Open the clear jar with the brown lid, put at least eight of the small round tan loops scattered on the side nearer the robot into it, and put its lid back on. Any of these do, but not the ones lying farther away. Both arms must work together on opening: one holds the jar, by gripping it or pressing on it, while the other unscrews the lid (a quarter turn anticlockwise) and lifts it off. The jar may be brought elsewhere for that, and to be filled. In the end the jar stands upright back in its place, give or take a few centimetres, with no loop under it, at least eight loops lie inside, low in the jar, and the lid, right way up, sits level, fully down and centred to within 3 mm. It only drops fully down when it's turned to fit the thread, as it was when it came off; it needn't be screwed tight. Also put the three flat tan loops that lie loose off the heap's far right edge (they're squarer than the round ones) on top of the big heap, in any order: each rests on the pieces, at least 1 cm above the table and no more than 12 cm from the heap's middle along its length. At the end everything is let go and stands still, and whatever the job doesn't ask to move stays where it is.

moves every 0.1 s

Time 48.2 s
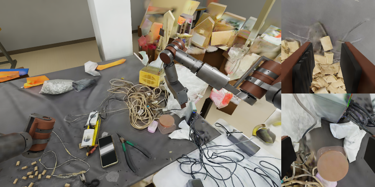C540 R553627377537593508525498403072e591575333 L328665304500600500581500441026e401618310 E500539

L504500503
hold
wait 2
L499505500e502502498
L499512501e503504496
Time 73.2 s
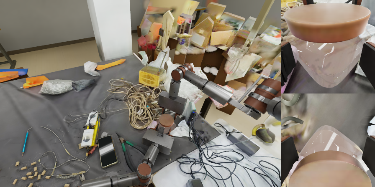C540 R542659381501600500586499449068e601590330 L533664362541527587591500458067e430640273 E500539

R493500502500483500500
R495499501500490500500
R495500501500492500500
R495500501500488500500
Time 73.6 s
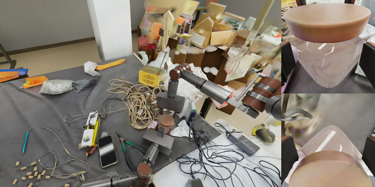C540 R540659381501600501594499467068e598589331 L533664362541527587591500458067e430640273 E500539

R495499501500489500500
R495500500499490501500
R495500500499491501500
R495499501500491500500
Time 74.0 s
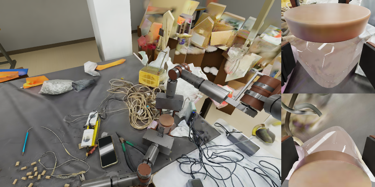C540 R538659382501600500598499483068e597588331 L533664362541527587591500458067e430640273 E500539

R496500500500492500500
R496500499500494500500
R496500499500494500500
R497500500500494500500
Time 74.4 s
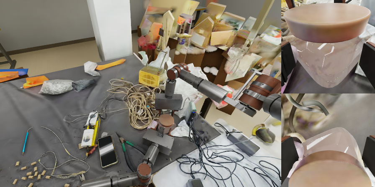C540 R537659382501600501600499494068e595587331 L533664362541527587591500458067e430640273 E500539

R497499500500495500500
R497500499500495500500
R497500499500495500500
R497500499499495500500
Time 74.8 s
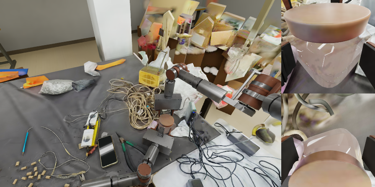C540 R536659382501600501600499503068e594586331 L533664362541527587591500457067e430640273 E500539

R496500500499495500500
R496500500500495501500
R497499499500495501500
R498499499500495500500
